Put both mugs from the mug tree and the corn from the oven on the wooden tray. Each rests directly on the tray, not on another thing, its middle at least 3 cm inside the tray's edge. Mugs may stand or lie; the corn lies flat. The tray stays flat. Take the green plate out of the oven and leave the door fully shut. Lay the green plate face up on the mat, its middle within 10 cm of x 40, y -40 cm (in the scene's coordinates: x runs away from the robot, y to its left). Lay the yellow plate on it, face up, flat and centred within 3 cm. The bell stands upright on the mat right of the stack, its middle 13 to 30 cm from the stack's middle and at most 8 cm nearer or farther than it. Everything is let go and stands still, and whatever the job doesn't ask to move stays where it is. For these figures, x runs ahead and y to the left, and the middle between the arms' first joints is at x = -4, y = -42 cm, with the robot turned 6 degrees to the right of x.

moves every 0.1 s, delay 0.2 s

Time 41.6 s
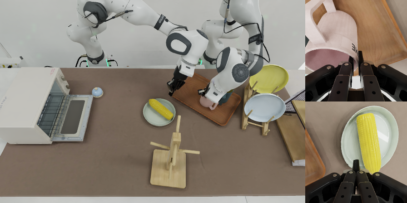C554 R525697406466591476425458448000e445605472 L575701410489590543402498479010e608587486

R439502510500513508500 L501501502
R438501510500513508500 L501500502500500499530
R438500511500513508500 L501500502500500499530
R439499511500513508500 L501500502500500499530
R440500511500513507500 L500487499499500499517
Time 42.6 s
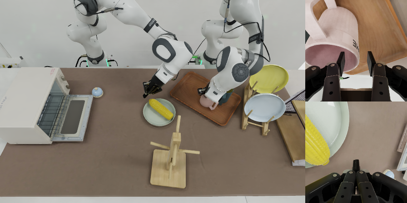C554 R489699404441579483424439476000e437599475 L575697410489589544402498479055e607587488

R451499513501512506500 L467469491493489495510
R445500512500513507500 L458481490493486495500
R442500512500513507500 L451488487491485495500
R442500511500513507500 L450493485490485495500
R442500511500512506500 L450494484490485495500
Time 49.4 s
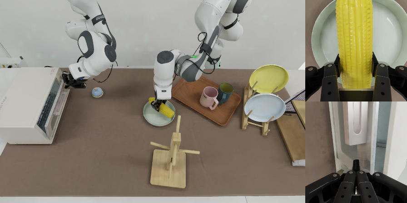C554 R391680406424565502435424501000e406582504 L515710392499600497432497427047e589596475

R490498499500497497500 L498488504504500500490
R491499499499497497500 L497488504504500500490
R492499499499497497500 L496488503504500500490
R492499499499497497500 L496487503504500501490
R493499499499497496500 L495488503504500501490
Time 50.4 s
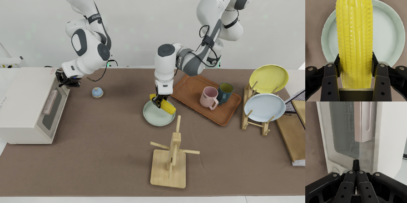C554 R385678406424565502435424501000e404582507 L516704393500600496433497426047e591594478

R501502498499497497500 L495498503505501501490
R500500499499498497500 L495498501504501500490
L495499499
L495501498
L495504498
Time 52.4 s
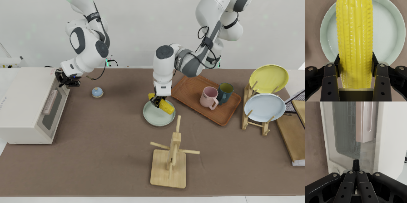C554 R385679406426567499433426500000e403582509 L514703393500600501431500428047e591595477

L532498530499525501490
L534497532498526502490
L534497532498526502490
L534498533497526502490
L533499532497526502490
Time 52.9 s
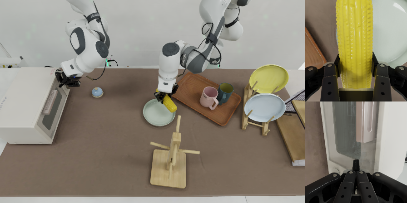C554 R385679406426567499433426500000e403582508 L524703402501600503411502454047e595591484

R514500501501499497500 L532499532497526502490
R528500502502499493500 L532499531497525502490
R539502505503498488500 L532499530497525502490
R544503508504497485500 L532499530497526502490
R541506514504496481540 L533499529497526502490
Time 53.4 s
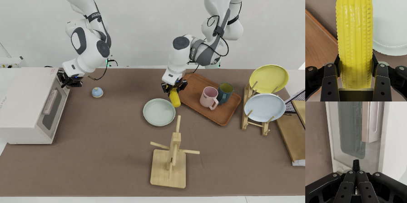C554 R393680406431573500427431500000e403582508 L535704414501600504400501490047e601585497

R537509518504495477540 L533498529496526502490
R531511523504494475540 L534498528496525502490
R525511528503493473540 L534497529496525502490
R522513532502493473540 L535497531496525502490
R521514535502493472540 L535497532496525503490
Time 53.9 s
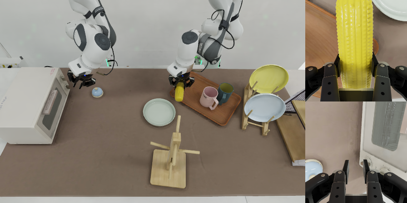C554 R407685410451587505413451494040e402582511 L545704423502600504402501522047e605583508

R522515536501493472535 L535497534496520503490
R523517536501493473521 L534498535496516503490
R517512527499494480509 L523497527496509503490
R516514525499494482500 L517506521496505503490
R516515523499495483500 L511514516496502503490
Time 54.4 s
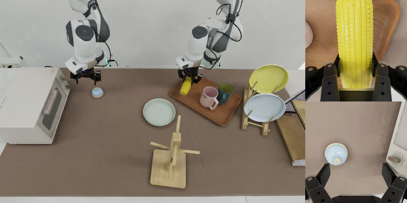C554 R415691420480598508402481489088e396582520 L558704434503600504411501546047e611582521

R516516522499495483500 L508520512497501503490
R511517517498496487500 L504521508497501504490
R507515512497496490500 L501519505498501504490
R505513509497497493500 L498516502498500503490
R505510508497497494500 L496514500498500503490
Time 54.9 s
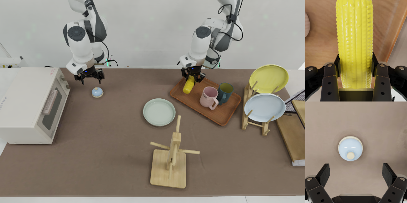C554 R419698425494599510401496487088e392583523 L563710438502600502412501548047e613583525

R504508507497497495500 L495513499498500503490
R504508506497497495500 L494514499499500503490
R504509505497497496500 L494515499
R504509505498497496500 L494515499
R504507504498497496500 L494512499
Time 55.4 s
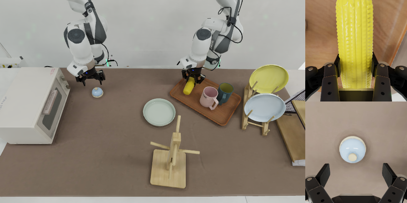C554 R419701426496599509401497486088e392583523 L563713438502600502412501547047e613583524

R503505503498497496500 L494509499
R503503502498498496500 L494506499
R503503502498498496500 L494504499
R503503502498498497500 L496504500
R503503502498497497500 L497503500
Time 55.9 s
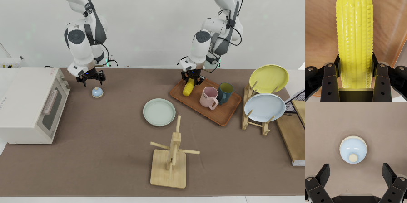C554 R420702426497600509401498486088e392583523 L563716438501600501412500547047e612582522

R502502502498498497500 L499502500
R501500502
R500498502
R499497502
R499496502
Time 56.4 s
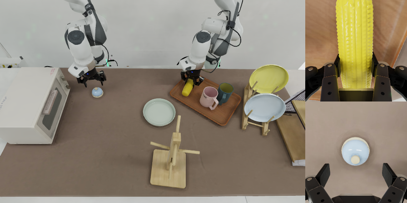C554 R421703426499600508401500484088e391583523 L562716438499600501412499547047e612582521

R499497502
R499498501
hold
hold
R498501500
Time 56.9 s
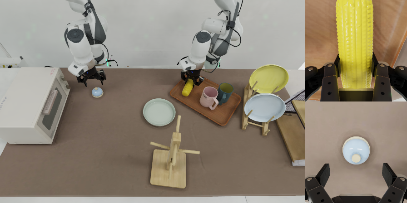C554 R421702427500600507401501484088e391583525 L562716438499600501412499547047e612582521

R498501500
R499515500 L500499500500500500519
R499529500 L500499500500500500519
R500542500 L500499500500500500519
R500551499 L500499500500500500513
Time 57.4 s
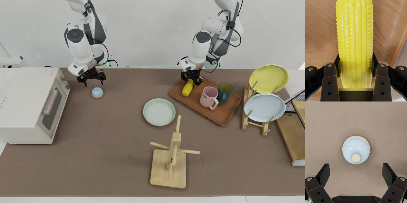C554 R421704427500600506401501484088e391583524 L562716438499600501412499547053e612582521

R499544497 L500484500
R499534495502500502500 L500469500
R499524494 L501454500
R500515493 L502457502
R500510494 L504453503
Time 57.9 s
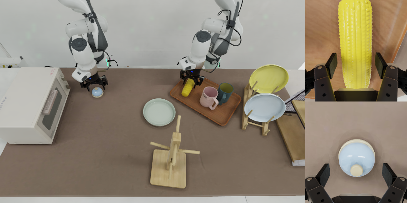C554 R421717429500600506401501485088e394582518 L561713437499600501412499548066e614583523

R500507494 L505451505
R500505495 L506447505500499499500
R500505495 L505457505
R500505495 L513458503501496496468
R500505495 L521460501502493494468
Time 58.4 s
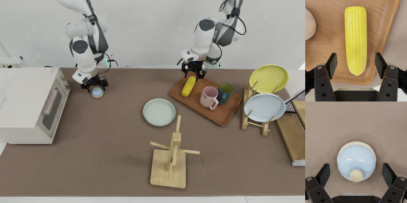C554 R421718428500600506401501485088e395582515 L561697437499600501412499547066e617584531

R500505495 L525460498502490492469
R500503495 L535463493502486489487
R500501496 L544466490502482486500
R501500498500499500460 L551471488503479483500
R501499500500499500460 L554475486503477482500
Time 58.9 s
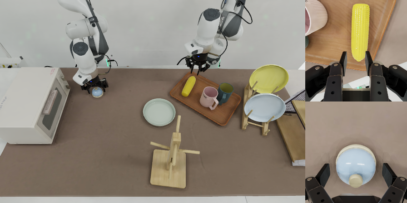C554 R421720427499600507401500484088e396582513 L568684436505600506407502538034e618585535

R501499501500500500460 L555477485504477481500
R501499502500500500460 L553480484505477481500
R500498505500500501460 L552481483505476480500
R500498505500500501460 L551482482506476480500
R500488505500500501460 L551482482506476480500
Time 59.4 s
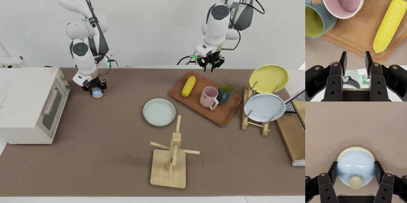C554 R421719426500600507401501484064e396582512 L584677433517598513403515517034e615584533

R500478505 L550481482506477480500
R500468505 L550480482506477480500
R500461506500500500460 L551480482506476479500
R499467507499500500460 L551479482506476479500
R499475508499501500460 L551479482505476479500
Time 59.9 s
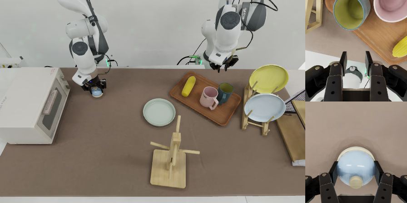C554 R421715426499600508401501483062e396582514 L600672428529592527405532493034e611583523

R499485509 L551478482505476480500
R498490509 L551478482506476480500
R498493509 L551477483506476480500
R498493509 L551477482506477480500
R499493508 L551478482506477480500
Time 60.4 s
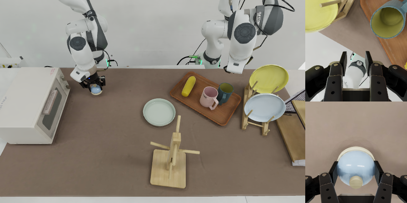C554 R421711426500600508401501483062e394582518 L617666423536583542417549473034e610583509

R499494506 L551478482506477479500
R499497505 L550477482506476479500
R499499503 L550477482506476479500
R499501502 L550477482506476480500
R499502500 L550477482506477480500
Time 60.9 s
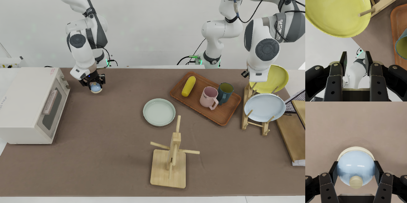C554 R421708428500600507401501484062e393583521 L635659418537572558439566457034e612586492

R499502498 L550477483506477479500
R499501497 L550477484506477479500
R499501497 L537482487505482483500
R499501497 L535486492504484484500
R499501497 L533488497504485485500
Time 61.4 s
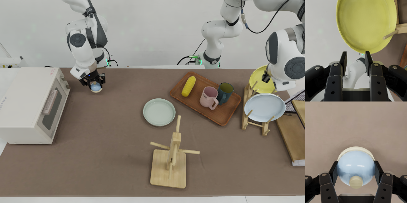C554 R421709428500600507401501485062e393583522 L649654414533563570460577450034e615590479

R499501497 L533488501504486485500
R500501498 L526489501503489487500
R500501498 L520493505502492489500
R500501498 L515496508502494491500
R500501498 L513497511502496492500
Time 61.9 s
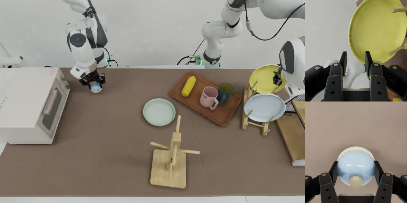C554 R421709428499600507401500484062e393583522 L657654413529558576472581449034e617594472

R500501498 L513498513502496492500
R500501498 L513499514502496492500
R500501498 L514500515501497492500
R500501498 L514500515501497492500
R500501498 L514499515500497492500
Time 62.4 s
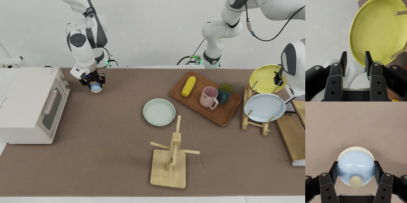C554 R421709428499600507401500484062e393583522 L658655415528557578473582450034e618594471

R500501498 L513498513499498492500
L512496511499498492500
L510494510498499492500
L510494509498499492500
L510494509498499493500
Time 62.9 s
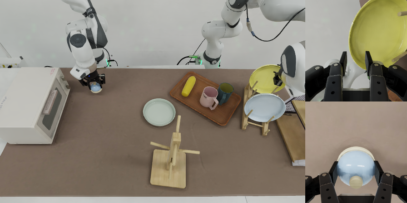C554 R421709427499600507401500484062e393583521 L659657416527556579474583450034e618594472

L510494508499499493500
L508495507499499494500
L506497505499499496500
L503499502
hold
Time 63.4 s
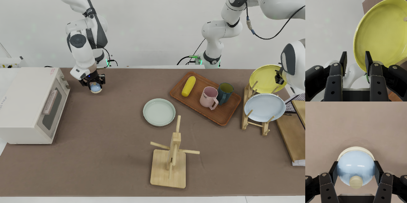C554 R421709427499600507401500484062e393583521 L661655418529555578480583449034e618593474

hold
hold
hold
hold
hold
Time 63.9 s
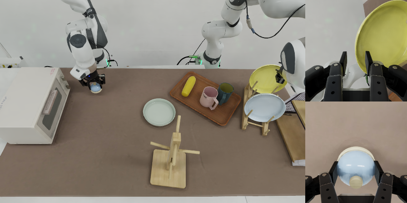C554 R421709427499600507401500484062e393583521 L661655419530555578480583448034e618592475

hold
R510500490 L503506505
R520499480 L505511512
R529500471 L507515517
R537502466 L507516522
R542505464 L505512521
R544506463 L504508519
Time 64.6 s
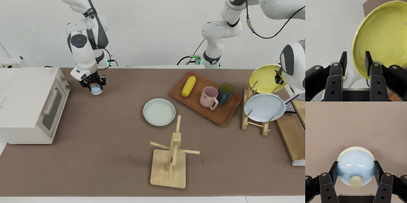C554 R425707421499600505401499484062e396582516 L663659421530554578480584449034e619592476

R544507463 L502503514
R544506463 L501500510
R543505464 L500498506
R543504465 L500498504
R543503465 L500498503
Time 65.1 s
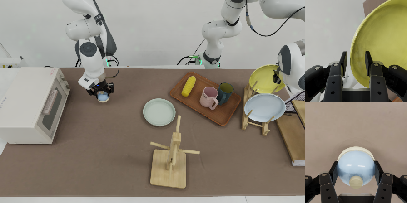C554 R437708407498600505401499484062e404582501 L664662425530554578480584449034e619590479

R542502467503501499490 L500499503
R542502468503501499490 L500499503500500500466
R542503469504501499490 L500499503500500500466
R540506471504501499490 L500499502500500500468
R537508474504500499490 L500500501500500500486
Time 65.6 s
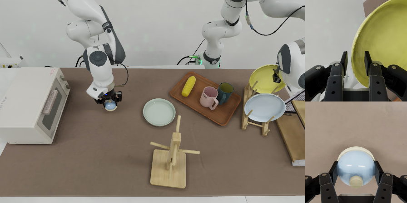C554 R449709393498600504401499484062e412586488 L664661426530555578480584449015e619590480

R529516482504500499490 L499504498
R522523491504501499490 L498504497
R515523498503501499490 L499496498
R512520501 L499487499
R512513502 L500473501
